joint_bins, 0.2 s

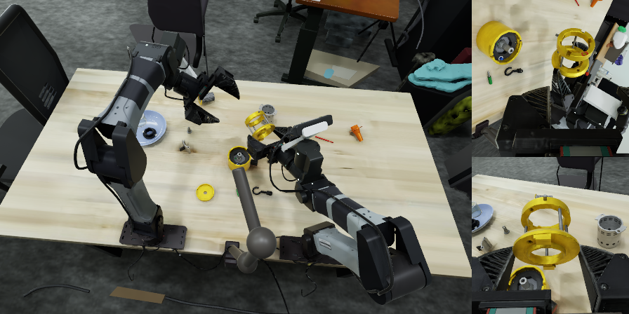R joints 23 61 17 32 -13 8, 315 -67 175, 79 58 -20, 56 -81 -18, 84. L joints -8 98 99 -75 50 -35, 335 57 263, 8 -78 -63, 31 -58 76, 93. Camera -170 -8 846, 50 3 -87, 9 -100 2

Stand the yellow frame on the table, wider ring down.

132 137 131 141 124 117 117 128 128 128 128 128 128 255
